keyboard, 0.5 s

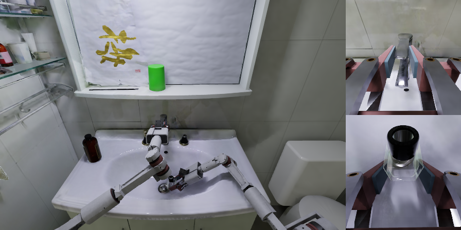R -9 753 570, -70 70 12, 18 1 98, 44. L -64 454 695, 1 26 97, 100 0 -1, 24. Base. Head 0 30. Camera 643, -1 50 87, 100 1 0

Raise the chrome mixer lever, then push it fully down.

R> d2 f7 w1 x12 L> d1 r10 w3 k6 x10
